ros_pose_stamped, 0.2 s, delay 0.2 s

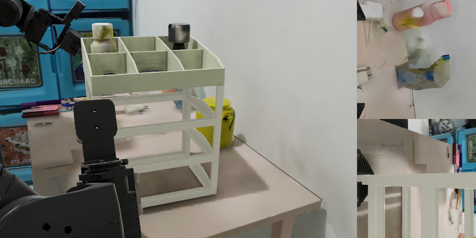R 243 -274 40, 5 86 -50, 100 -5 0, 8. L 380 244 136, 81 -9 -57, -14 -99 -3, 108. Camera 177 -774 374, 36 86 -37, 93 -37 2
right_pose: {position: {x: 0.2425, y: -0.2744, z: 0.0396}, orientation: {x: -0.628, y: -0.597, z: -0.363, w: 0.343}}
right_gripper: {position: 0.0081}
left_pose: {position: {x: 0.3799, y: 0.2438, z: 0.1361}, orientation: {x: 0.884, y: -0.068, z: 0.462, w: 0.018}}
left_gripper: {position: 0.1078}

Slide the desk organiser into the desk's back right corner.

right_pose: {position: {x: 0.2399, y: -0.2673, z: 0.0395}, orientation: {x: -0.654, y: -0.568, z: -0.379, w: 0.326}}
right_gripper: {position: 0.0000}
